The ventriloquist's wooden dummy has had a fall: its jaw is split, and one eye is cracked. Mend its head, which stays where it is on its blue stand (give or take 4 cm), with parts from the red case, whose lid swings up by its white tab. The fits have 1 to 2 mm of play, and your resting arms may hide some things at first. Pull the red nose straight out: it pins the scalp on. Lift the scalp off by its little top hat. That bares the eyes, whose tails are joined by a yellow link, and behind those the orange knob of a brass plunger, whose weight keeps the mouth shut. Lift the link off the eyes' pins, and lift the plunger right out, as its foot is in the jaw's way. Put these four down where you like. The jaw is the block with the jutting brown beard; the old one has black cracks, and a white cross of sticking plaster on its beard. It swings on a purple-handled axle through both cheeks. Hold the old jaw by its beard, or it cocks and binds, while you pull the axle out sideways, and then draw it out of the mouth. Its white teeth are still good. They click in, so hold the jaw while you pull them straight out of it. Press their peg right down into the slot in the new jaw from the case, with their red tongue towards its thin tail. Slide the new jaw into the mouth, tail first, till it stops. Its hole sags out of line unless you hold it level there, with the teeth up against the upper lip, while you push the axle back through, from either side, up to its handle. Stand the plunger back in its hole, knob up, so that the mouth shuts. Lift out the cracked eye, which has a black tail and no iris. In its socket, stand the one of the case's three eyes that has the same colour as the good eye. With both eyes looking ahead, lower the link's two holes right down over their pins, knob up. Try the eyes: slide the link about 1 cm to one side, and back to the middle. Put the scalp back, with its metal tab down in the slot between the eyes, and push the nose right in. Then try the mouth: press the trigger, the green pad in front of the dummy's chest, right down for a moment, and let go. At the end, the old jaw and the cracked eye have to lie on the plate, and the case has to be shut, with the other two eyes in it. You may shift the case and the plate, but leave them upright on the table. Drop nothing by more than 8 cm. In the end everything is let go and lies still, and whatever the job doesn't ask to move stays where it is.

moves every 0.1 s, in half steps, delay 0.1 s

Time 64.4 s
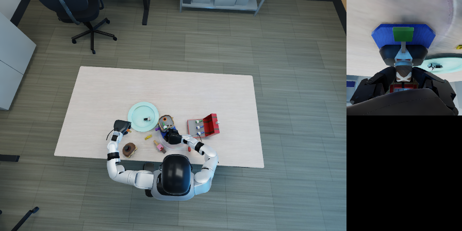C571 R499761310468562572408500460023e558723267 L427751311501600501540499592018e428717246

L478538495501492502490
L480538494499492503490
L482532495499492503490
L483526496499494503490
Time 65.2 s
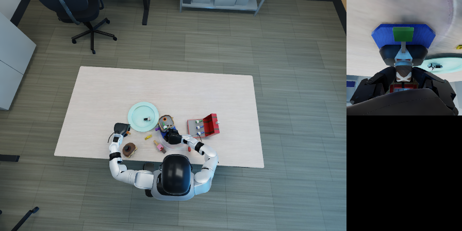C571 R499761310468562572408500460023e558723267 L424762310500600501534499594018e430720247

L488516496
L491512496
L491506496
L493502497
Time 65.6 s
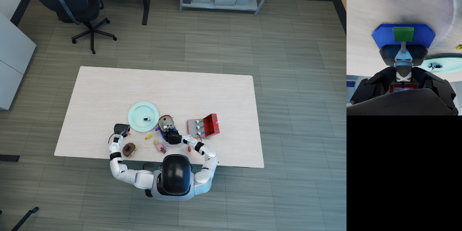C571 R499761310468562572408500460023e558723267 L423764310500600501533499594018e430721248

L493500497
L494498499
L494498499
L494498499
L494500499
L496500498
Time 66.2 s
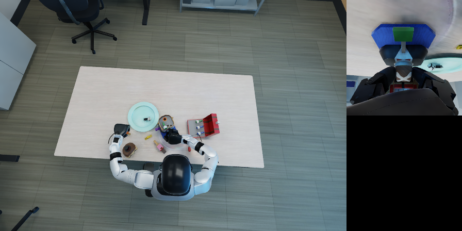C571 R499761310468562572408500460023e558723267 L423764310500600501533499594018e430721248

L496500498
hold
hold
hold
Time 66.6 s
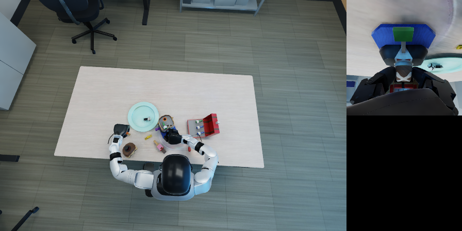C571 R499761310468562572408500460023e558723267 L422764310499600501533499595018e430720247

L501498502500498500524
L500498500500498500524
L502482499500500500520
L502470496499500498512
L509438499500498496509
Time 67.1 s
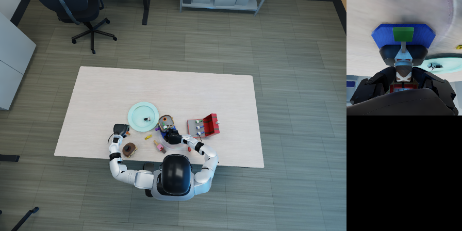C571 R499761310468562572408500460023e558723267 L422762310498600501532500595028e430720246

L514418503502496492507
L537434505503486482506
L556462507504478469506
L570486505504472462505
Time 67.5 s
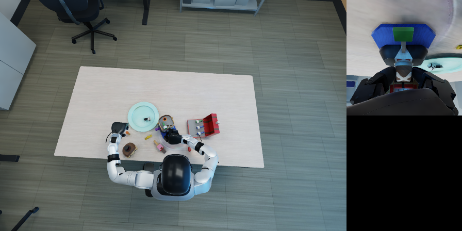C571 R499761310468562572408500460023e558723267 L425752310504600501528498596030e428718244

L570494505502470463505
L569496504501470464505
L566498503501470464505
L568500502502470466505
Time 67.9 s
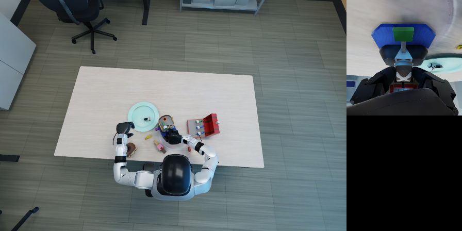C571 R499761310468562572408500460023e558723267 L438751311527596506507492599030e434726242

L570500503502472466505
L571502504502472466505
L569502504502472466505
L570502503500472467505
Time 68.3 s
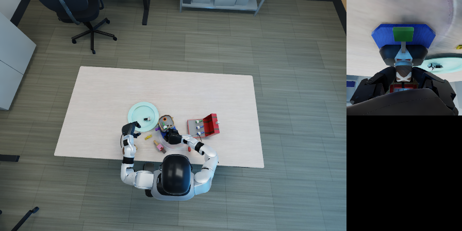C571 R499761310468562572408500460023e558723267 L449751311545588513489491599030e440732242

L572502502501474468500
L570502503501476471500
L562502501502478473500
L553500502500482478500
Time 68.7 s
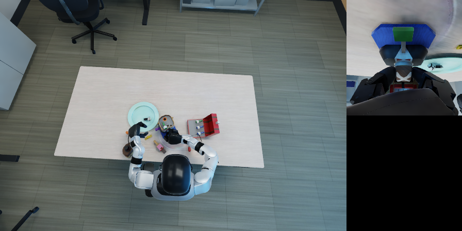C571 R499761310468562572408500460023e558723267 L461751312560577523469496595031e449738243

L545504500501488483500
L539506501502492489500
L533508500502494492500
L531508500502496492500
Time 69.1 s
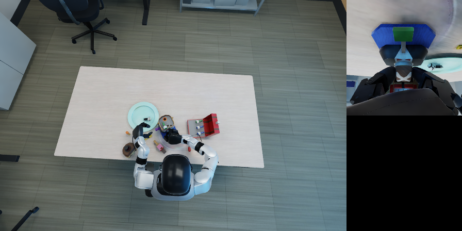C571 R499761310468562572408500460023e558723267 L465752312564571528461499592031e455741243

L529506501502498492500
L532506501502498492500
L531508500500498493500
L528508499498500494500
